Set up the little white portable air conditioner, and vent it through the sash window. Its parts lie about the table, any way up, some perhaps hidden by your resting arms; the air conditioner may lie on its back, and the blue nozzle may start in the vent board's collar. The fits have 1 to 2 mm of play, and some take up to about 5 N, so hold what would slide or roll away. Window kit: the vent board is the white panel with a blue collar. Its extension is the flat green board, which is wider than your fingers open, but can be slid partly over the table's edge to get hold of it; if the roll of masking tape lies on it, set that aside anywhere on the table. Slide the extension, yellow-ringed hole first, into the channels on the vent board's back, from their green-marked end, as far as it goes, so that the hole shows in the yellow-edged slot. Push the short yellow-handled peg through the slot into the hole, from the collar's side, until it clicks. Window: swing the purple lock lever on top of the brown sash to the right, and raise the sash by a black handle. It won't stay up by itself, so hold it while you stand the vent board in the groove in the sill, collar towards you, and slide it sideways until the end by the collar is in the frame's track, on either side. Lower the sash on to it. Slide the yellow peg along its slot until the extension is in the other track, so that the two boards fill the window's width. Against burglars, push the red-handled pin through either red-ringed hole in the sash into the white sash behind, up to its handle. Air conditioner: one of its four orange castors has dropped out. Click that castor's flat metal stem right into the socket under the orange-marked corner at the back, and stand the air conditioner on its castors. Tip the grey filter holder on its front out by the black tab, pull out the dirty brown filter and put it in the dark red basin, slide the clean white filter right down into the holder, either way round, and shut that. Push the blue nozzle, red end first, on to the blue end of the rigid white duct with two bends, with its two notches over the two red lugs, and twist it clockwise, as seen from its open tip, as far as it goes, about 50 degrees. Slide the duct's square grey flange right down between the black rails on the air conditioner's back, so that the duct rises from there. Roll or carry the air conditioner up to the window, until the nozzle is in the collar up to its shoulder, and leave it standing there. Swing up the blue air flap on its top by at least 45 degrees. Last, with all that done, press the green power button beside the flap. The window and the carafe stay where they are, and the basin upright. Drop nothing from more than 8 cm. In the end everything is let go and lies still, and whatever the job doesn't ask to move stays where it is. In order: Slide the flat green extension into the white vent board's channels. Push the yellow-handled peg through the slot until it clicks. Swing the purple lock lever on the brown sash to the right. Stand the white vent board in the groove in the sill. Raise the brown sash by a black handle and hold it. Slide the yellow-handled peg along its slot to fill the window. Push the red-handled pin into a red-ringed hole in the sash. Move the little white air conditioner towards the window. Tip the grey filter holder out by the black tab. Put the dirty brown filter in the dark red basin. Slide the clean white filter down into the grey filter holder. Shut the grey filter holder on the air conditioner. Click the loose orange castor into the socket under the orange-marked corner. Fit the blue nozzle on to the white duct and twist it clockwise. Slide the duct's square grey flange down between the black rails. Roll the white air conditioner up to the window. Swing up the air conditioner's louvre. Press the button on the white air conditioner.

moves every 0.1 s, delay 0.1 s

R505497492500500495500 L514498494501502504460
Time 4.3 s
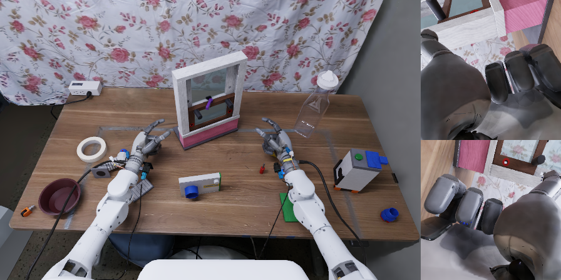C554 R551705412414484548463456418094e589681269 L463705410593491535472545585096e414681273

R511495484500501490500 L527497487502505508460
R515494480501501488500 L536496482502507510460
R510497485500500492500 L525499487501505507460
R509497485500501492500 L525498487502504507461
R511495482500501489500 L529499486502505509484
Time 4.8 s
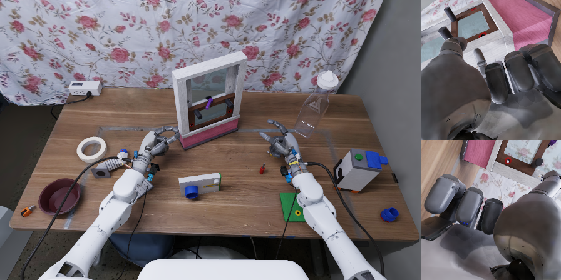C554 R555702406413496549456462418094e597678262 L474703405596502529473538588009e412680271

R514494478501501487500 L536497482502507510500
R510497485500500491500 L525498488501505506500
R509498485500500492500 L525497488501504506500
R511496482500501490500 L529498486502505509500
R514494479500501488500 L536494482503507510500
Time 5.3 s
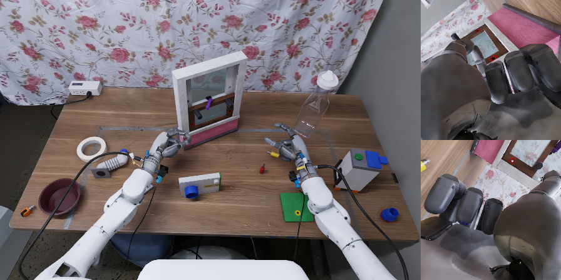C554 R561700398414511550449471419094e605673254 L487702399596516521475532591000e410679270

R509496485500500491500 L525497487502505507500
R509496485500500491500 L525496488502504507500
R511496482500501489500 L529497487502505509500
R513494479501501487500 L537494483502507509500
R508497484500500492500 L525495489502505506500
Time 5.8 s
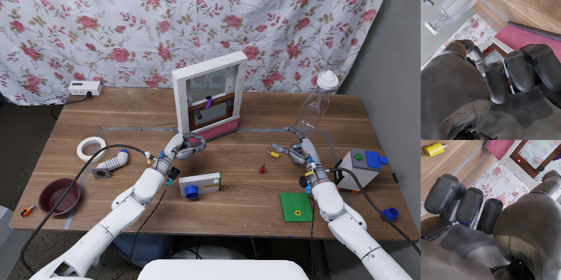C554 R566697390418526552443482420094e613664247 L501701392594530514478524595000e409678271

R509498484500500492500 L525497488502504507500
R512496482500501489500 L529500486502505509500
R513494479500501487500 L537497482503507510500
R508497485500500492500 L526497488502505506500
R508498484500500492500 L526496488502505506500
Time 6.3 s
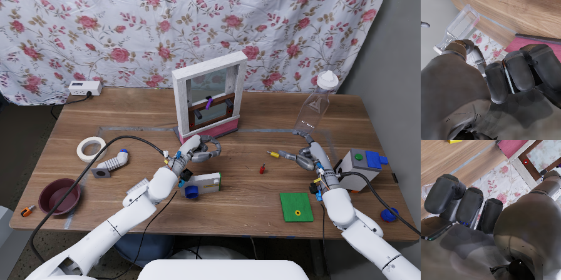C554 R571694382425539553440493420094e620654241 L514700386590543508483518597000e409678274

R511497481500501489500 L530499486502505509500
R512494479500501487500 L538497483502507510500
R508497485499501492500 L528496487502505506500
R508498484500501492500 L527496488502505506500
R511496482500501489500 L531500486502505509500
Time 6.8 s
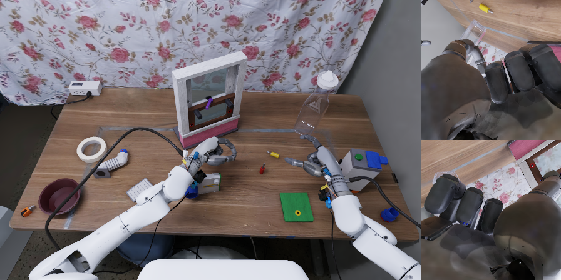C554 R576692375433551554439503421094e623645234 L527700380583555502489513599000e412678280

R513495479500501488500 L539497482502507509500
R509496485500500492500e498493481 L528496487502505506500
R510498484499501492500 L526500488502505506500
R513495481500502489500 L530505486502505509500
R514493478501501488500 L537506482502507510500
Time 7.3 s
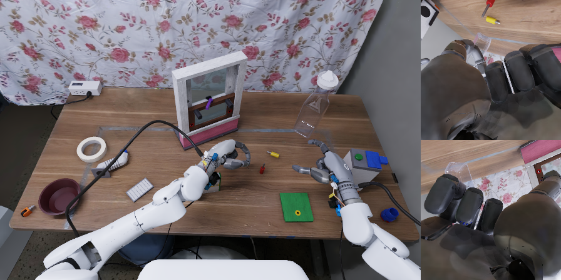C554 R581690367444562555439515422094e623640226 L540701374574567499495508600000e418678286

R509497485500501493500 L526502487502505506500
R510498486499501493500 L523506489502504506500
R511495483500501490500 L526515488502504508500
R514494479500502488500 L534517483502506509500
R509498485499501493500 L524511487501505506500
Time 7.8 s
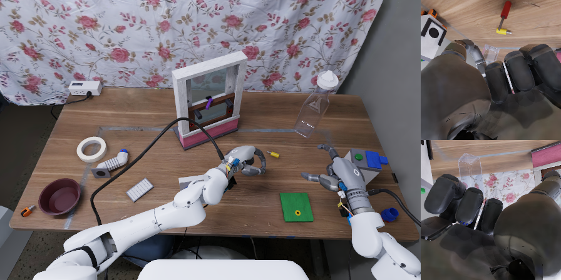C554 R587687359456570557442526423094e621635217 L553705368565576496502504600000e427677293

R508497485500501493500 L522512489501505506500
R512495482501501489500 L525516489502505508500
R514494478500501488500 L532518485502506510500
R510497485499501493500 L523512488501504507500
R509497485500501493500 L522512490502504506500
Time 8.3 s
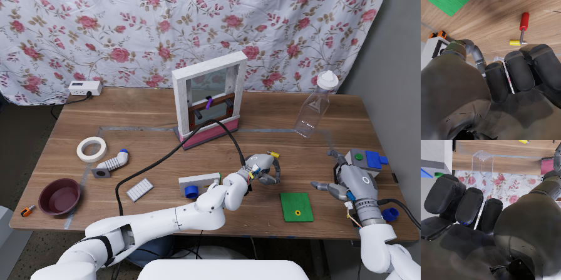C554 R592684351469576557446536424094e619629208 L565712362554584493510502600000e438676299

R511495482500501489500 L525516489502504508500
R513495480500502489500 L530518484502505509500
R510497485500502492500 L522512488502504506500
R508498488500501494500 L517511492501504506500
R507497489500501494500 L515511494501503506500
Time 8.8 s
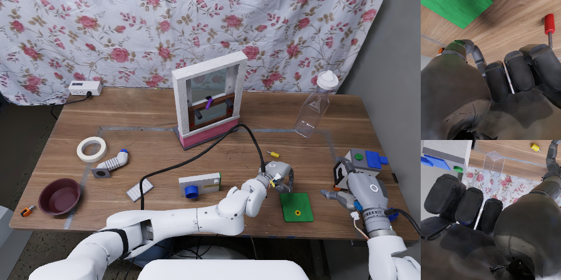C554 R597682343483579558451544425094e616624201 L576719357544590492516501599000e449674303

R507497489500501494500 L516508494502503505500
R506497491500501495500 L513507494501502504500
R505498493500500496500 L509507495501502503500
R504498495 L508505496501502503500
R503498495500500498500e495499494 L507505497
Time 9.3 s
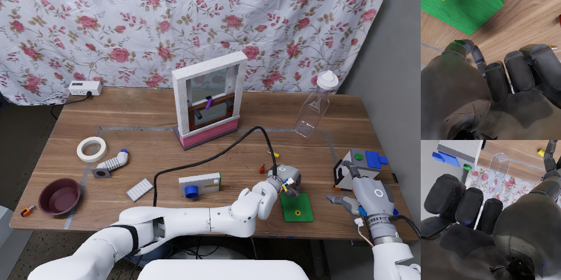C554 R599681339490581558455549425094e614620198 L582723354537593492520500598000e456671305

R504498495500501497500 L507503497501501502500
R503499496500501497500 L506504497
R502499496 L506504497501501502500
R501500496 L504503498
R501500498 L502501499
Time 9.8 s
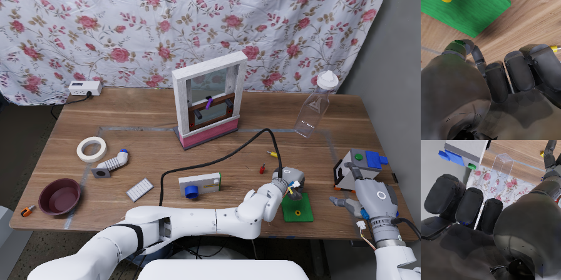C554 R601681337493581558456550426094e613619196 L585724353534594493521500598000e460671305

hold
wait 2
L499510499
L499518499
L498521498
L499518497
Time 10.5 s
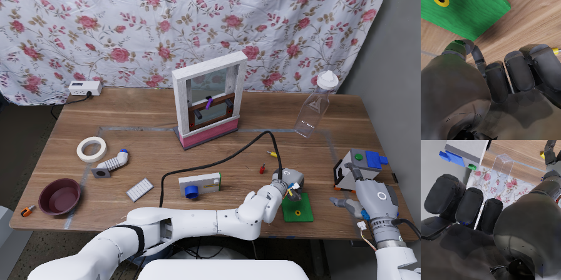C554 R601681337493581558456550425094e613619196 L585728353534594494521499598000e461671304

L500514497
L500512497
L500510497
L500509498
L501509498
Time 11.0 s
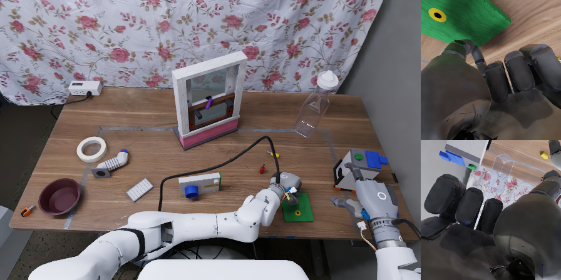C554 R601680337493581558456550425094e613619196 L585734353534594494521499598000e461673302

L501509498
L500507497
L500504498
L501502498
L500501499
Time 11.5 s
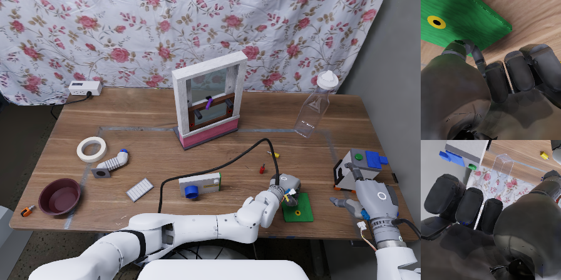C554 R601680337493581558456550425094e613619196 L585737353533594493521499598000e462673301

L501500498
L501501498
hold
L500502499
L500504500
L500506500
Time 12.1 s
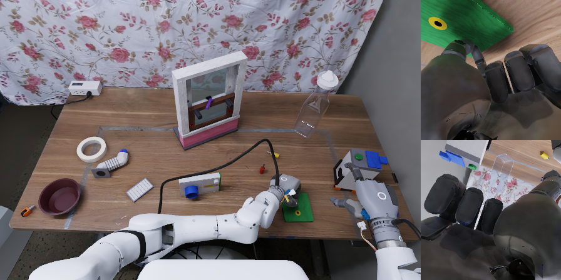C554 R601680337493581558456550425094e613619196 L585737352534594493521499598000e462673301

L500506500
L500506500
L500506500
L499507499
L500500500
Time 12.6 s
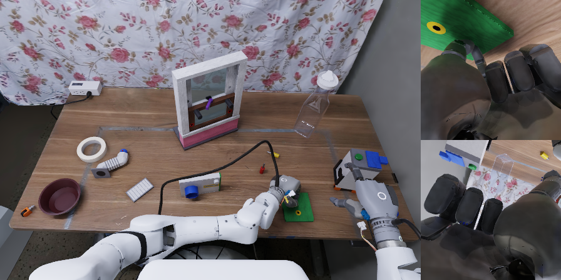C554 R601680337493581558456550425094e613619196 L586739353534594494522499598000e463673300

L500500500500500500500
hold
hold
L498502501
L499504500
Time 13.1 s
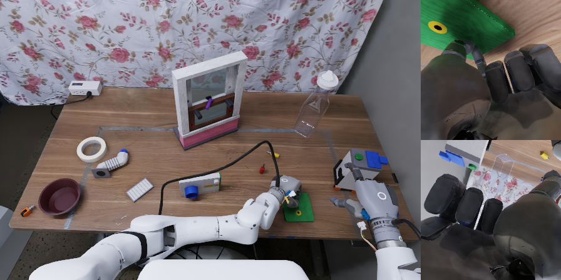C554 R601680337493581558456550425094e613619196 L586738352535594493522499598000e463674300

L500507499
L502507492
L503506486
L505506480
L507506476
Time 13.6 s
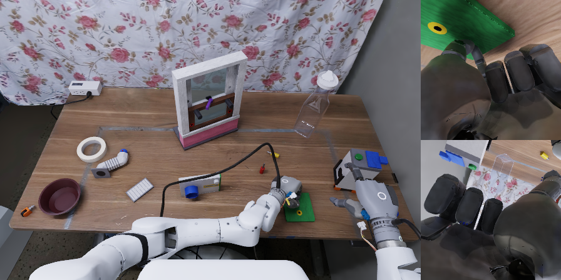C554 R601680337493581558456550425094e613619196 L587739351535594496521497598000e464674298

L507506476
L507506476
L506506477
L507506476
L507506477
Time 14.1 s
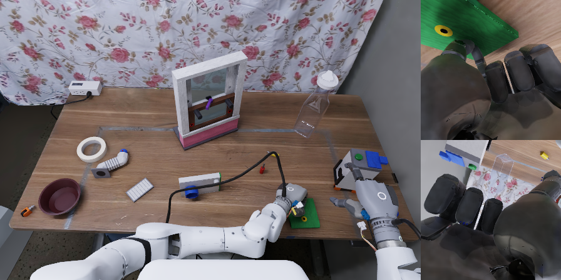C554 R601680337493581558456550425094e613619196 L590739344535594496521497598000e466675295

L507506476
L506506476
L506506477
L506506477
L506506477
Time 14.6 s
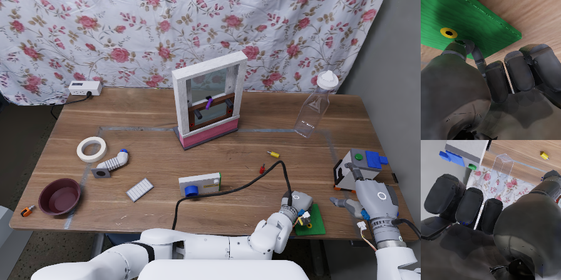C554 R601680337493581558456550425094e613619196 L594739336535593495521497598000e469677292

L505506478
L505506480
L503506483
L501506488
L501506489
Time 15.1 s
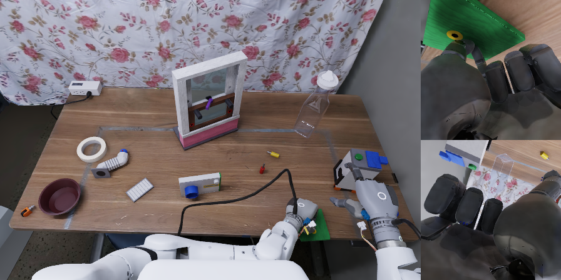C554 R601680337493581558456550425094e613619196 L596739330535593495521497598000e471677289

L502506488
L502506486
L502506487
L501506489
L500506491
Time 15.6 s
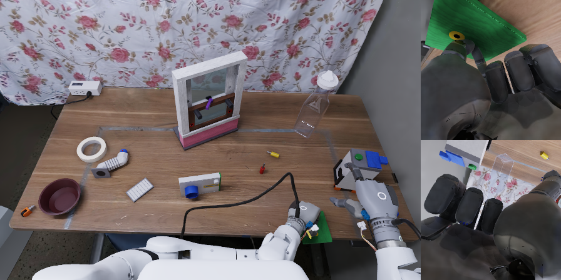C554 R601680337493581558456550425094e613619196 L597739327535593495521497598000e472678287

L498506494
L498506494
L498506494
L498506495
L498506495
L498506495
L498506495
L498506492
L498506489
L498506487
L498506487
L498506488
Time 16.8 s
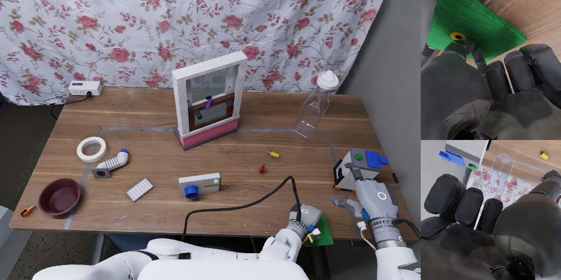C554 R601680337493581558456550425094e613619196 L598738324535593495521497598000e472678286

L498506491
L498506494
L498506495
L498506495
L498506495
L498506495
L498506496
L498506496
R498506489501504506460 L498500498
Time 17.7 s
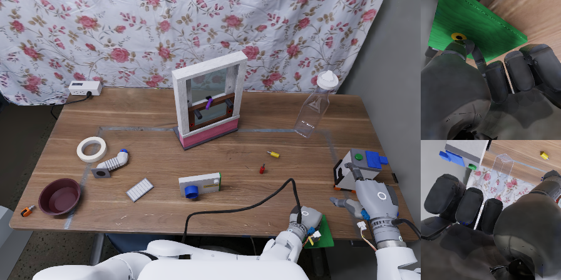C554 R601680337493581558456550425094e612619195 L598739323535593495521497598000e472678286

R497513478501507514460 L499494501500500500500
R496519471500509518467 L499480502
R496518472500509517486 L500466504
R497513481500506511494 L503468505
R496513480500506512500 L503483504
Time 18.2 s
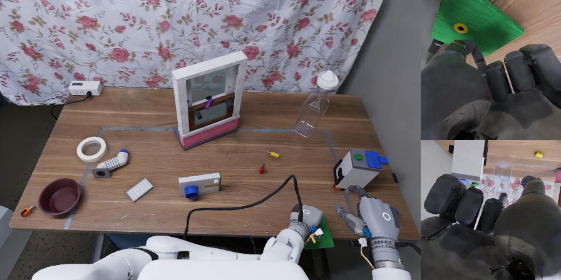C554 R600686327483577562438540433036e606619188 L597732322535594494521499598000e472677288

R496515476500507516500 L501495503
R497520470500509518500 L501497502
R498520470500510518500 L501497503e501502495
R497521469500510518500 L501497503e501503494
R497520470500509518500 L500498501
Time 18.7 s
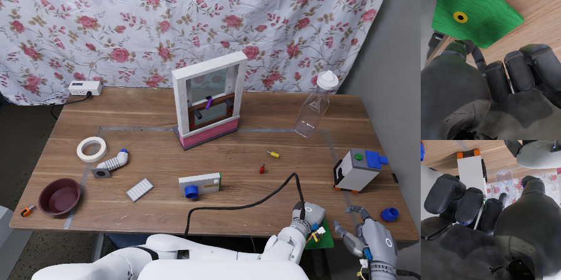C554 R598692316471569566421522443036e598619182 L597730323535594495522497598000e472677289

R497520471500509518500 L500499502
R497520473500509518500e480502488 L500498503
R496520476500509518500e481505490 L500498502
R497519479500510518500
R496518484501509518500
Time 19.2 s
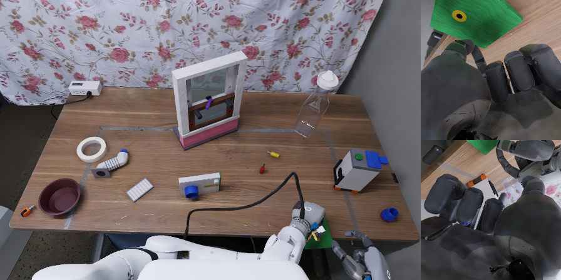C554 R597701303462557573410496457036e589619177 L597729323535593495521497598000e471678288

R495519486501509518500
R495519488501509518500 Le501503493
R495518489501509518500 Le501503493
R495517490501508518500 L500502498
R495517491501508518500
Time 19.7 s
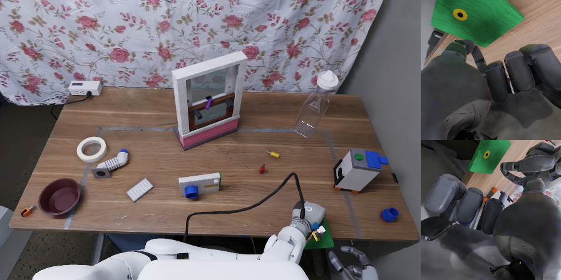C554 R595709297459543580410467471036e584623175 L597729323535593494521498598000e471678286

R495518491501509518500
R494518491501509517500
R494517493501509517500
R494517495501509518500
R494517498501508518500
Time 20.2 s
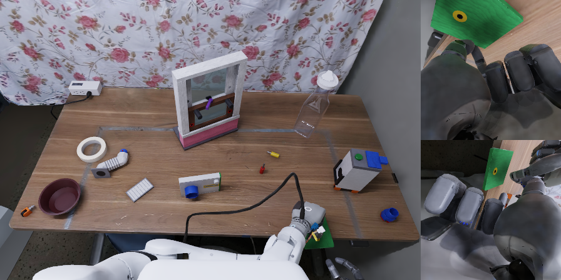C554 R594717292461529588421441484036e580627175 L597730323535593495521497598000e471679286

R494516499501508518500 Le501503494
R494516501501508517500 Le501503493
R494516502501508517500 L500502499
R494516504502509518500
R493516506502509518500
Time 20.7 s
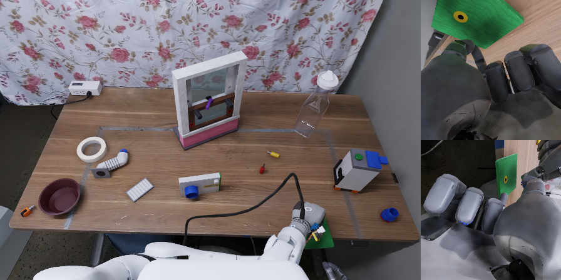C554 R592725292469516594441419494036e578632175 L597730323535593494521498598000e471679285

R493517508501508517500
R494516510501508517500
R494515510502508517500
R493515510502508518500
R495510507501504511500
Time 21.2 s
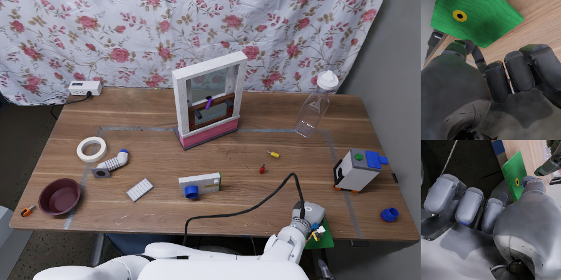C554 R590733295481506598469405499036e576638176 L597729323535593495521497598000e471679284

R496508507501504508500
R497509506501505510500 Le501502494
R496510507501505511500 Le501502494
R497505505501503506500 L500501498
R498504504501502505500
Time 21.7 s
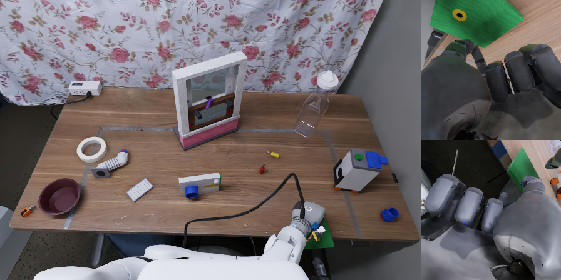C554 R589738297489502599485401500036e575642178 L597729323535593495521498598000e471680283

R498506504500503507500
R498507504500503507500
R499506505501503507500
R499506505501503507500
R499503504501502504500
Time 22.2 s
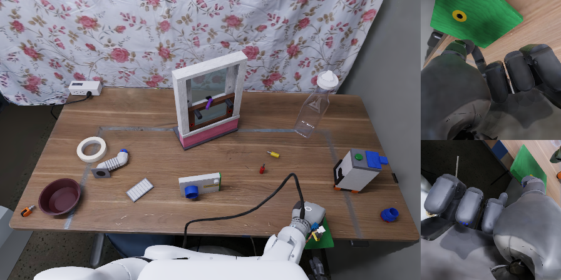C554 R588741298494500600497400500036e574645179 L597729323535593495521497598000e471680283

R499500503
R499500501
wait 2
R499501508
R499502514
R498502516
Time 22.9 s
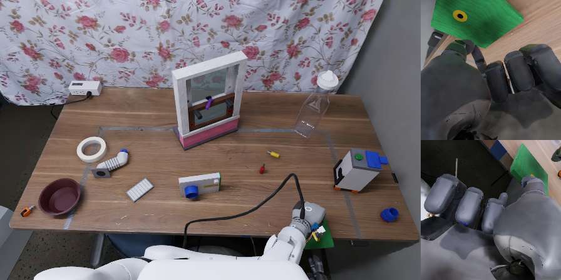C554 R588742301496499600499400499036e574647180 L597729323535593495521497598000e471680283

R498501514499500500500
R498501511
R497499511
R497499510
R497500509
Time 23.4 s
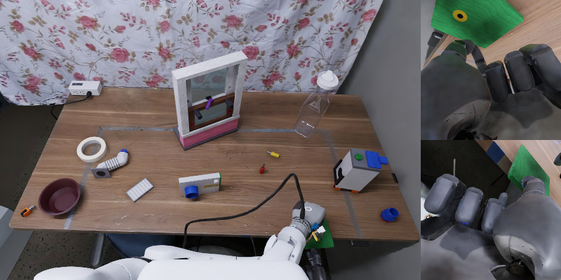C554 R588742306497501600499400501036e574651182 L597729323535593495521497598000e471680283

R498500509
R498500507
R499500504
hold
hold
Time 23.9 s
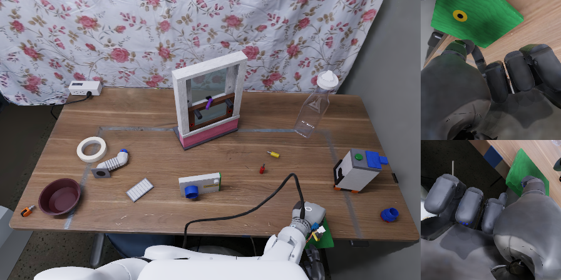C554 R588742309496500600499400500036e574653183 L597729323535593495521497598000e471680283

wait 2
R499500503
R499500506
R499500506
R499499506
R499500506
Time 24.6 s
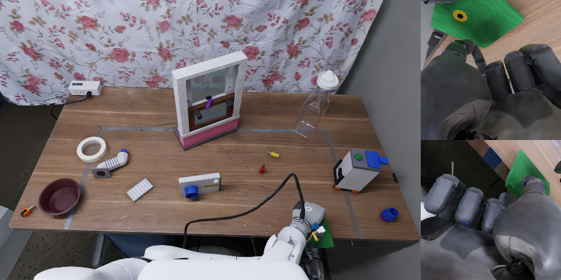C554 R588742311496500600499400500036e574654184 L597729323535593495521497598000e471680283

R499500506
R499500506
R499500507
R499500506
R499499503
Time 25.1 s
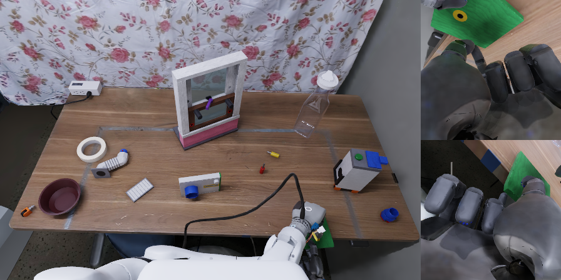C554 R587743313496500600499400500036e575656186 L597729323535593495521497598000e471680283

hold
hold
hold
R500501500500500501464
R501501500500500501464
R502501500500500500492
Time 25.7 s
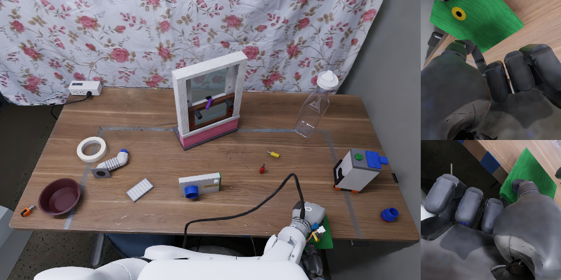C554 R587742314496500600500400500007e575656186 L597729323535593495521497598000e471680283

R502503499
R502503499
R502503499
R502503498
R502503498
R502503498
R502503498
R502503498
R502503498
R502503498 L492491508499497497500
R502503498 L484481517498495495500
R502503498 L478476523498494493500
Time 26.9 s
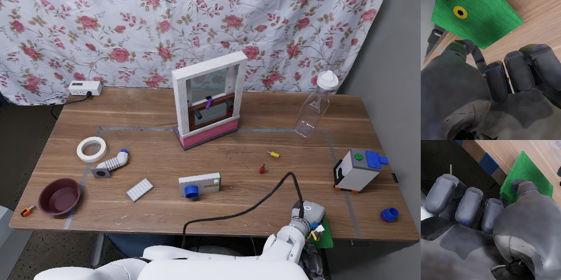C554 R587742314496499600500400499007e575656186 L596727324538593494520498598000e470681283

R502503498 L484484517498496495500
R502503498 L484484516498495495500
R502503498 L482481517497495494500
R502503498 L479477522497494493500
R502503498 L485484516498495496500
